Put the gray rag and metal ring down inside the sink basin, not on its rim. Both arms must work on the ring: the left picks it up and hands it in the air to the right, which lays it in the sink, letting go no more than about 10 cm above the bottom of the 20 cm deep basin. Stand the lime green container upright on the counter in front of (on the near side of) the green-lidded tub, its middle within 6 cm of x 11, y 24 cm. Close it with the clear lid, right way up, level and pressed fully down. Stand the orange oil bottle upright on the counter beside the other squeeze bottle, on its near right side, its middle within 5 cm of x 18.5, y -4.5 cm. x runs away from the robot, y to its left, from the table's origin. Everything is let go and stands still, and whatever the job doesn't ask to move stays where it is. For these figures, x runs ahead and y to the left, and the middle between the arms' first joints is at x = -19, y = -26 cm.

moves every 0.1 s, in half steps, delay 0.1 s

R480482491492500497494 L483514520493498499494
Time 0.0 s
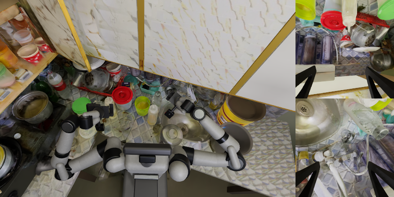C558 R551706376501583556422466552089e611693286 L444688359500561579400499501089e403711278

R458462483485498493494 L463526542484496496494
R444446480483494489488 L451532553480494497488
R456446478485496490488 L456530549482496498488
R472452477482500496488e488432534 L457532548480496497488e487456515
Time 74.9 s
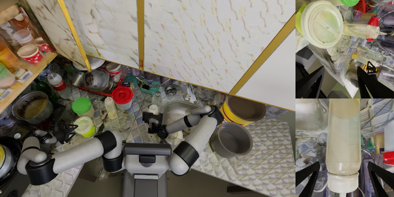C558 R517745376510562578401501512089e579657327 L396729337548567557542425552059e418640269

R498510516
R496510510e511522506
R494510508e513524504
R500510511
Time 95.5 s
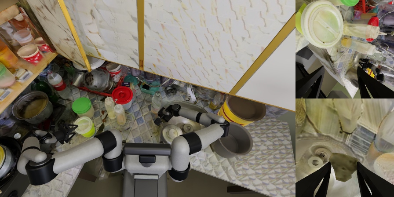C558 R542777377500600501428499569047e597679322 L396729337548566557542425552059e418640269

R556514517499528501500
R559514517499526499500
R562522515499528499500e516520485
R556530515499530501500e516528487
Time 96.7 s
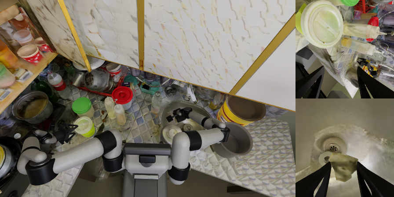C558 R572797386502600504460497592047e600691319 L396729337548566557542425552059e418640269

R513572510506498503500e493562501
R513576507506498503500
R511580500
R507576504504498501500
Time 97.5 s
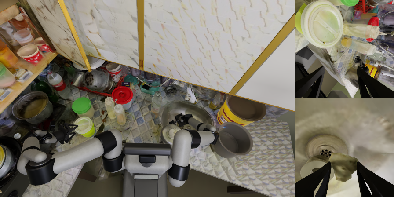C558 R581823389503599512459490591047e595710321 L396729337548566557542425552059e418640269

R490530504e490534496
R492528497
R494530497501498501500
R493528501
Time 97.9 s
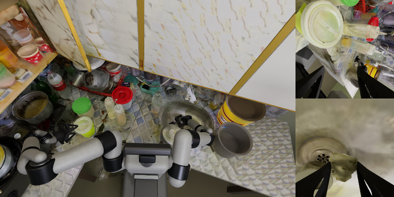C558 R582829390502599513460489591047e592716321 L396729337548566557542425552059e418640269

R489522503
R490518504503500503500
R493516504
R493518501
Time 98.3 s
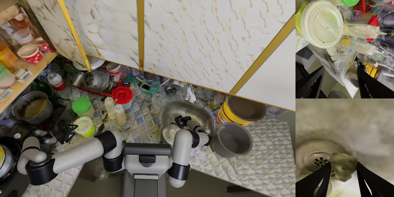C558 R582833391502599515459488591047e590720322 L396729337548566557542425552059e418640269

R494518500
R493514501
R490508501
R490504501
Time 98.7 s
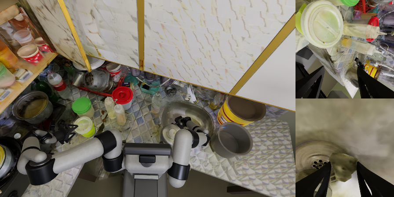C558 R582836390503599515460488591047e588721323 L396729337548566557542425552059e418640269

R490502501
R493502501
R493502501
R493502501
R493502501
R494502500
R494502500
hold
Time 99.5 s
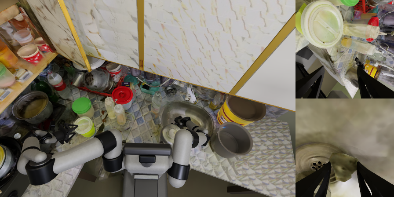C558 R582836391502599515459487591047e587722323 L396729337548566557542425552059e418640269

hold
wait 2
R499500499501500501516
R499500499501500501516
R501500499500500500511
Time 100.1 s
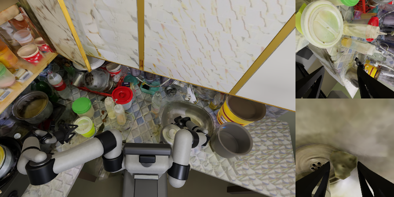C558 R581836391501599515459487590056e587722323 L396729337548566557542425552059e418640269

hold
hold
hold
R500456497
R499412496
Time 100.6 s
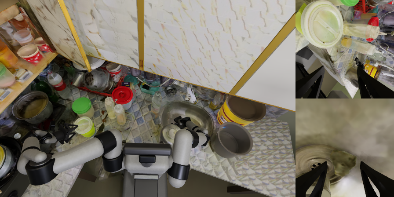C558 R581836391501599515459486590061e587722323 L396729337548566557542425552059e418640269

R501384496497500497500
R518372507497502494500
R506376500496502496500e548420472
R493384487494502497500e543428469
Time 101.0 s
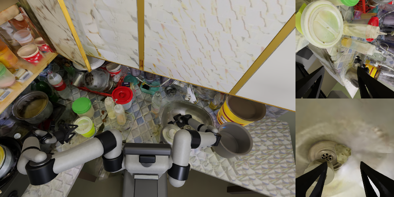C558 R576817387499599511459490590061e598707318 L396729337548566557542425552059e418640269

R490388484493502499500
R494386486493502496500
R492382491493502496500
R486382491494502497500
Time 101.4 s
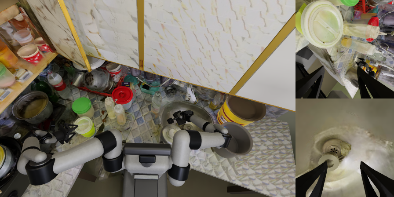C558 R571796382499600505459495591061e604695313 L396729337548566557542425552059e418640269

R483384491494502497500e514442475
R480386489494502497500e514450475
R490430496
R504476496
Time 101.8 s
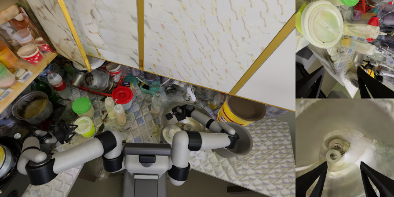C558 R567777381499600501459499591061e607685310 L396729337548566557542425552059e418640269

R510496499
R508496500
R508496500
R508496500
R508496500
R508496500
R506496500
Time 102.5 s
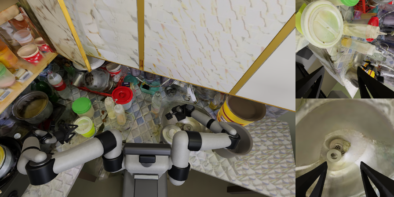C558 R566775380500600500459499591061e607683309 L396729337548566557542425552059e418640269

R503496503
R500496503
R500496503
R500496503
R500496503
R500496503
R500496503
hold
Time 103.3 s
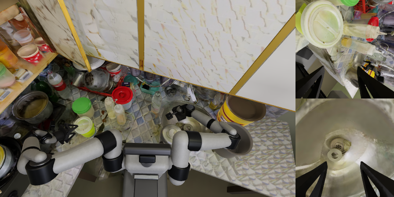C558 R567774380500600500459500591061e607683309 L396729337548566557542425552059e418640269

hold
hold
hold
hold
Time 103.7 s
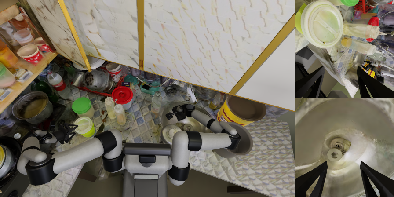C558 R567774380500600500459500591061e607683309 L396729337548566557542425552059e418640269

hold
hold
hold
hold
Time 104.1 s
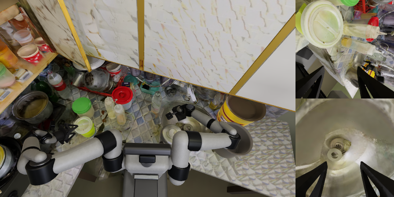C558 R567774380500600500459500591061e607683309 L396729337548566557542425552059e418640269

hold
hold
hold
hold
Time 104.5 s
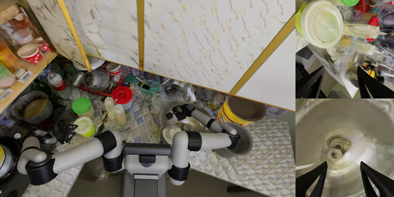C558 R567774380500600500459500591061e607683309 L396729337548566557542425552059e418640269

done
